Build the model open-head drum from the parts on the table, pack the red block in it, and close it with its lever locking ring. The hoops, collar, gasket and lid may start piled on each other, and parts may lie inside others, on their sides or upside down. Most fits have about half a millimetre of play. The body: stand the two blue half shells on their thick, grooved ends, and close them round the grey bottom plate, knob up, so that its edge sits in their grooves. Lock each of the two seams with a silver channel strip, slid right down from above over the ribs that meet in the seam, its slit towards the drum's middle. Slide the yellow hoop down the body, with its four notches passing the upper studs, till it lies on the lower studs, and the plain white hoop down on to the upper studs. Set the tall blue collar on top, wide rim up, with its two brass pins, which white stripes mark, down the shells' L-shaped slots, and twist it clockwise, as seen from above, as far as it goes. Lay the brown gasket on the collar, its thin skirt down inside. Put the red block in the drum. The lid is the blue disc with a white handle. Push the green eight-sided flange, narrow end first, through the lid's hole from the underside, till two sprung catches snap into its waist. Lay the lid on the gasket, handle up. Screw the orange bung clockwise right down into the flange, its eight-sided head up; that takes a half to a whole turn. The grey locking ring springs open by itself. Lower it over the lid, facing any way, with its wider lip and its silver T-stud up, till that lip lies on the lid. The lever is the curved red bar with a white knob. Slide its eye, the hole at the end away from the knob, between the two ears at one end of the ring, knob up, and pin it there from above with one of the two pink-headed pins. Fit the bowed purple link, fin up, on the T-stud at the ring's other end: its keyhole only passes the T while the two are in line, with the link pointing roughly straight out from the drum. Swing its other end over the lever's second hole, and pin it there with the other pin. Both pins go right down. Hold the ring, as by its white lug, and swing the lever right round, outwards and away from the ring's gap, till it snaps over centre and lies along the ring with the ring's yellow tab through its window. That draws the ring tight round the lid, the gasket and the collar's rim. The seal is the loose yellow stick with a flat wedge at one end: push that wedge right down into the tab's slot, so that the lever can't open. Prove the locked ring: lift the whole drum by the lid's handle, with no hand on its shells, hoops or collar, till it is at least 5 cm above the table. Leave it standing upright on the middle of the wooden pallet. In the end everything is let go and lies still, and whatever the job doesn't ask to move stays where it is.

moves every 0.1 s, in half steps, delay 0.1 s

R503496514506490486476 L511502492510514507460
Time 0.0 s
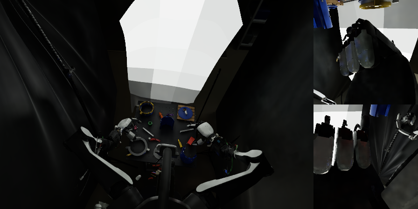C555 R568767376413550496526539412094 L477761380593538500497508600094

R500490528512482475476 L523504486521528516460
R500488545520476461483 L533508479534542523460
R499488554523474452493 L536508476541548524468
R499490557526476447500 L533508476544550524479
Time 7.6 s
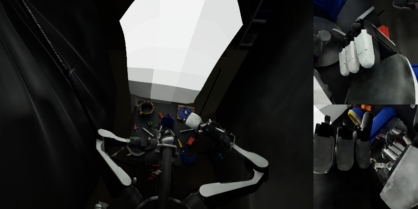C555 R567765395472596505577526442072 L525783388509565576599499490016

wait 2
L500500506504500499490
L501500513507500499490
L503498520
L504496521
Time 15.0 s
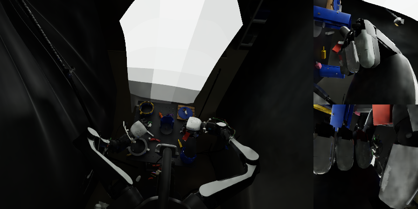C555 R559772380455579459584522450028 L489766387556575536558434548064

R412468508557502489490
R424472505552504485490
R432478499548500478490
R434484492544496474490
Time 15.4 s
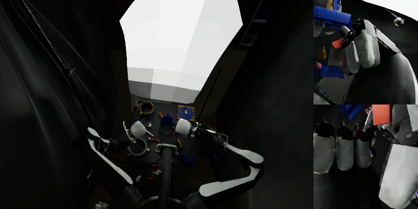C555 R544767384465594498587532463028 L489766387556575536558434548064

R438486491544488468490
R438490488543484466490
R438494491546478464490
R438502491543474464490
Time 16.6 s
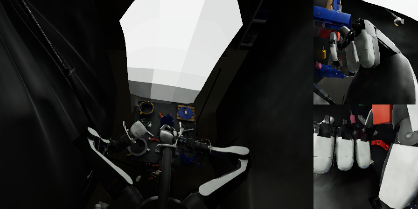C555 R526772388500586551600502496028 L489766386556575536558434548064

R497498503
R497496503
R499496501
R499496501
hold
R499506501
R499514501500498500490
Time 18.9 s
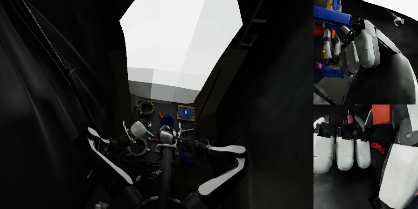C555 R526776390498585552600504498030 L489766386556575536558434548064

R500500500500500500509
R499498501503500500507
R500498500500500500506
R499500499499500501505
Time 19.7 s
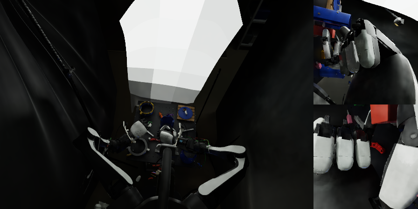C555 R526777390498586552600504498036 L489766386556575536558434548064

hold
R501476493 L505484517506518509500
R502450487 L511470534511534517500
R509422463497500503500 L505446562521544527500
R516400448494500506500 L495432581525548531500
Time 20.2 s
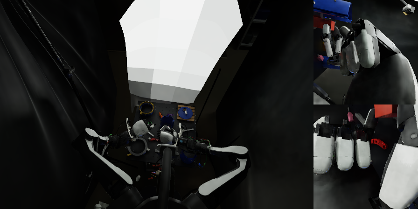C555 R526773387498587549600504497036 L494764387557578526570437534064

R535402424489498506500 L495420581527542530500
R550408411489498506500 L496418576524532527500
R566424407492500500500 L508412559517524526500
R570436409490502496500 L518406550515520524500
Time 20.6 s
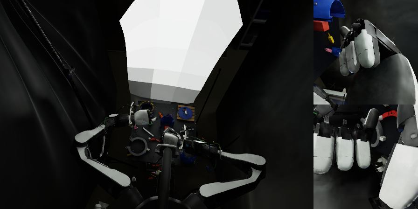C555 R530757371491592539599510498036 L495750397548586518587451502064

R573450412489504491500 L524406538512508524500
R574456416490506490500 L528410529511500523500
R571476422483516489500 L514430526508488517500
R569492427479522487500 L500454523506482514500
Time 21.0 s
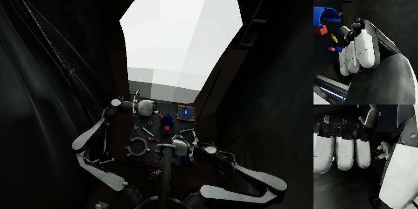C555 R541750353495597525600507494036 L497735403532593521595468496064

R547514465489516489500 L496480513503488509500
R527532496497508491500 L499490507504496501500
R513540502493506496500
R506534497493504499500
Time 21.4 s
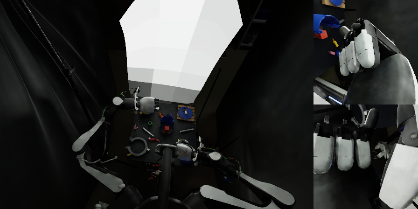C555 R548752347502598520599501486036 L497731406525594524596474502064

R500518497
R500512494494502500500
R501504499
hold
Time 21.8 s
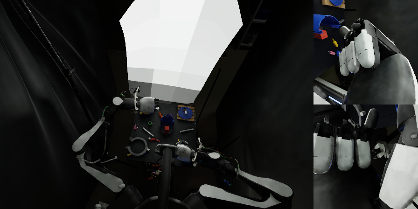C555 R548755346503599517599500485036 L497731406525594524596474502064

hold
hold
R499520504501498501480
R499540507500496503480
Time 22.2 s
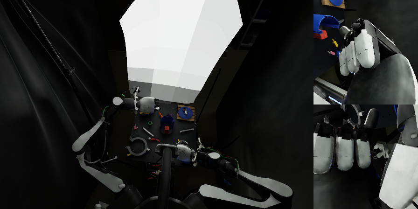C555 R548755347503598520599500486036 L497731406525594524596474502064

R500552494490500504487
R497542494491500503500
R493528493494500503500
R496518496
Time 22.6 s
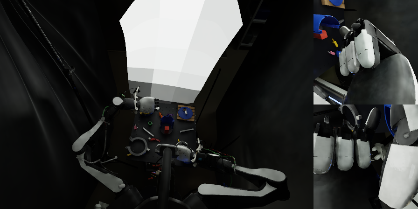C555 R549762348503598520599500487022 L497731406525594524596474502064

R496510496
R499504499
hold
hold
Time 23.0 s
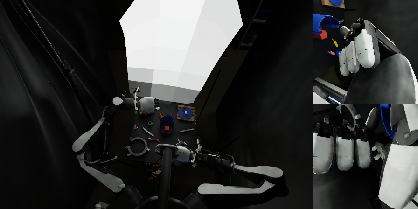C555 R548763348502598518599500487022 L497731406525594524596474502065

hold
R499500499499500501479
R499500499499500501479
R500500500500500500488
R500500500500500500494
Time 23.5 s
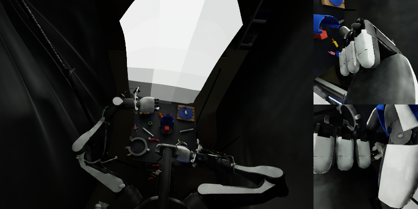C555 R548764348502598518599501487010 L497731406525594524596474502065

R499500499500500500494
R500500500500500500494
hold
hold
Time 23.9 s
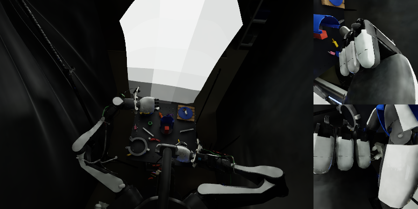C555 R548764348502598518599501487010 L497731406525594524596474502065

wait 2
R499484499
R497468500
R499446504506500500494
R497426511514498503494
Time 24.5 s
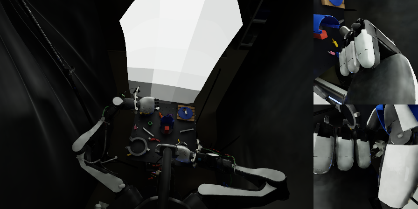C555 R548762346501599513599501486010 L497731406525594524596474502065

R471430539514484511495
R446442567513470519495
R417466593513456513495
R401490597508452506495
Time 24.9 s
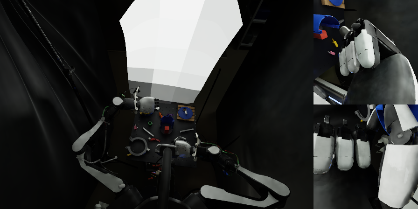C555 R542751353491598516600510498010 L497731406525594524596474502065

R387500596507452496495
R382502594506456492495
R392508595509466489495
R406518592506474489495
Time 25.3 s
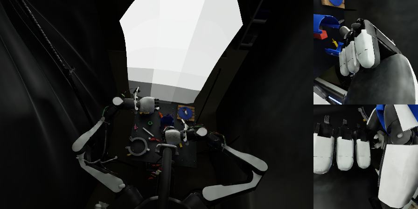C555 R525752371490598516597506524010 L497731406525594524596474502065

R439536566502486490495
R466548542499494496495
R486546520
R497542511
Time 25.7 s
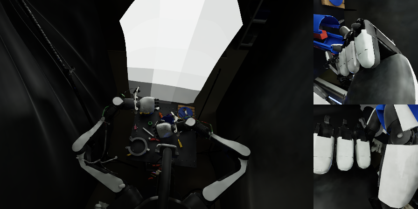C555 R515757383493598518595501532010 L497731406525594524596474502065

R498526510
R500518508
R497508506
R499502501
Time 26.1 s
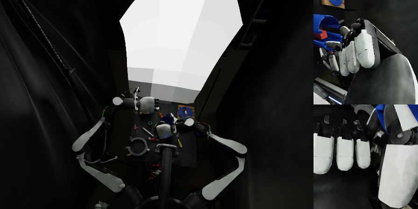C555 R516763384494598516595501533010 L497731406525594524596474502065

R499500501
hold
R499496504500508500495
R499494507497514500495
R500494506499510499495
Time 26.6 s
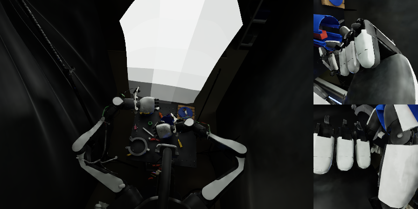C555 R516764384494599515596501529010 L497731406525594524596474502065

R499494501
R499496501
R499496501
R500496503
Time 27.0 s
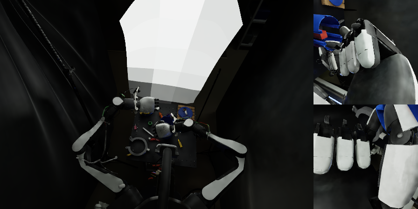C555 R516763385495599514596501526010 L497731406525594524596474502065

R500496503
hold
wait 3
R499506504
R500512508
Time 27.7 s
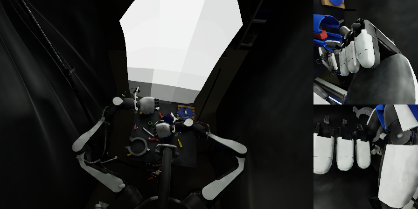C555 R515763385495599515596501526010 L497731406525594524596474502065

R500510514
R500504517
R498498516
R498500510
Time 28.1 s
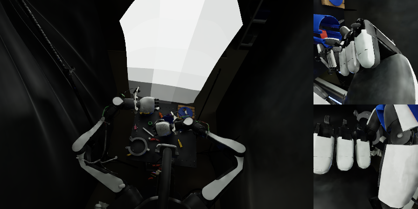C555 R515763388495599516597500526010 L497731406525594524596474502065

R498500510
R500500514
R500500517
R498500513
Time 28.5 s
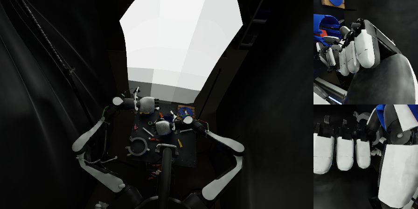C555 R515764389495599515596500527010 L497731406525594524596474502065

R499500507
hold
hold
hold
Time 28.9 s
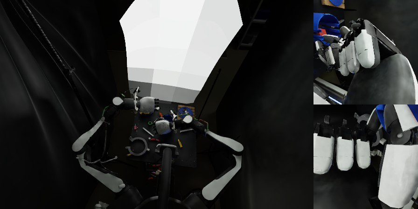C555 R515764390495599515596500527010 L497731406525594524596474502065

R501500501501500501514
R501500501501500501511
R501500499500500500506
hold
hold
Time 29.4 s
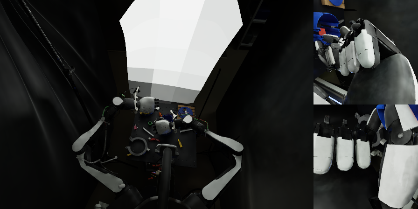C555 R515763391495599516596501527010 L497731406525594524596474502065

hold
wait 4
R503482497 L506520494484486498527
R503462494 L513538490472470497527
R518438502503504503500 L517552486462456493522
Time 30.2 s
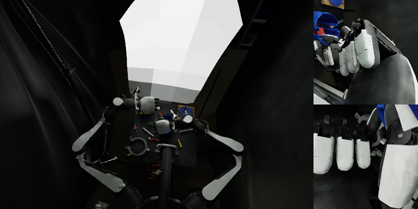C555 R515762390495599515596501526010 L497733405525595520596473510075

R534428509504508507500 L519556485456448490513
R566438533517516509500 L514554483455442485509
R589450556527520507500 L511550486458440485506
R591452559527522505500 L507546485461440483505
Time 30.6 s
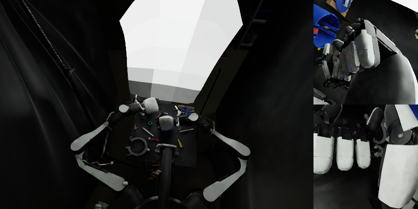C555 R522749394492597524598503522010 L501743403530595499582474551087

R583446556527520502500 L506544486462440481505
R558450542521516502500 L507546485463438480500
R539458529516512502500 L507546485466438480500
R518478513507506501500 L510550485469438477500
